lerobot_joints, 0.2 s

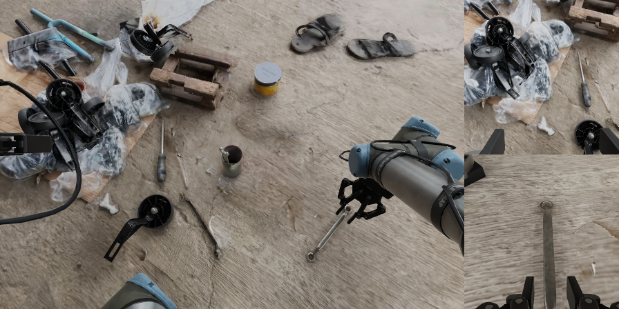R joints -91 -107 -121 -77 117 -146, 332 -322 46, -51 49 -71, 69 72 0, 34. L joints -46 -53 -111 -84 73 41, 370 372 427, 48 2 -88, 0 -100 -2, 87. Camera 108 7 895, 45 -1 -89, -2 -100 0
{"right_j1.pos": -90.7, "right_j2.pos": -106.8, "right_j3.pos": -120.9, "right_j4.pos": -77.5, "right_j5.pos": 117.5, "right_j6.pos": -146.1, "right_grip.pos": 39, "left_j1.pos": -45.6, "left_j2.pos": -52.9, "left_j3.pos": -111.0, "left_j4.pos": -84.4, "left_j5.pos": 72.6, "left_j6.pos": 41.3, "left_grip.pos": 100}

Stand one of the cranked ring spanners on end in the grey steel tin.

{"right_j1.pos": -90.7, "right_j2.pos": -107.7, "right_j3.pos": -121.1, "right_j4.pos": -76.5, "right_j5.pos": 117.4, "right_j6.pos": -146.1, "right_grip.pos": 39, "left_j1.pos": -45.6, "left_j2.pos": -52.9, "left_j3.pos": -111.0, "left_j4.pos": -84.4, "left_j5.pos": 72.6, "left_j6.pos": 41.3, "left_grip.pos": 100}
